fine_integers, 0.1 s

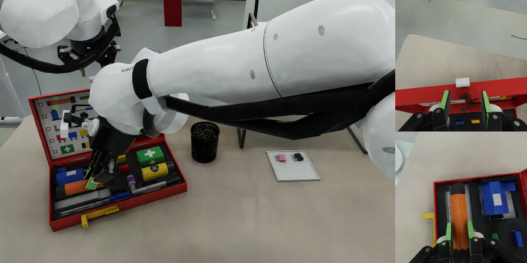R 370 254 77, -22 52 -82, 93 36 -3, 26. L 581 270 261, 51 16 -85, 27 -96 -2, 44. Camera -83 26 582, 79 -4 -61, -2 -100 3
37046,25433,7673,-14841,-21341,-4260,2610,58088,27028,26092,-29075,-3861,-8366,4441

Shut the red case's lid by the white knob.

37101,26498,7315,-14928,-21489,-4276,0,58363,27140,26103,-28938,-4527,-8278,4433
